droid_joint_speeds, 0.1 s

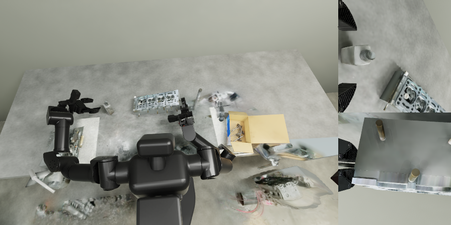R joints -12 -34 40 -115 83 40 39, 567 -200 117, 95 -4 -32, 32 24 92, 9. L joints -31 64 -10 -84 23 35 -70, 539 432 187, 47 -57 -67, -77 -64 0, 86. Camera -176 -46 1277, 48 -3 -88, -9 -100 -2

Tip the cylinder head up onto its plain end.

[-0.14, 0.01, 0.08, -0.07, 0.27, -0.03, 0.32, 1.00, 0.00, 0.00, 0.00, 0.00, 0.00, 0.00, 0.00, 0.17]
